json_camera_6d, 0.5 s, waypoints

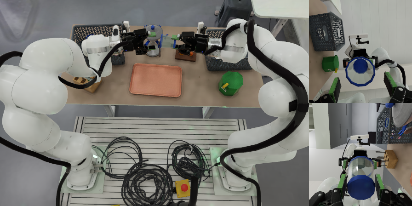R 89 -299 1021, -98 -16 7, -1 44 90, 52. L 7 -303 1019, 99 -13 7, 1 -46 -89, 81. Camera 1047, 1 -45 -89
{"right": {"position": [0.089, -0.299, 1.021], "rotation": [0.175, -0.882, 0.438, -0.005, 0.445, 0.896], "gripper": 0.052}, "left": {"position": [0.007, -0.303, 1.019], "rotation": [-0.146, -0.881, 0.449, 0.009, -0.455, -0.890], "gripper": 0.081}}

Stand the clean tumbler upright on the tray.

{"right": {"position": [0.089, -0.299, 1.020], "rotation": [0.172, -0.882, 0.440, -0.005, 0.446, 0.895], "gripper": 0.012}, "left": {"position": [0.033, -0.305, 1.024], "rotation": [-0.145, -0.885, 0.442, 0.010, -0.448, -0.894], "gripper": 0.081}}
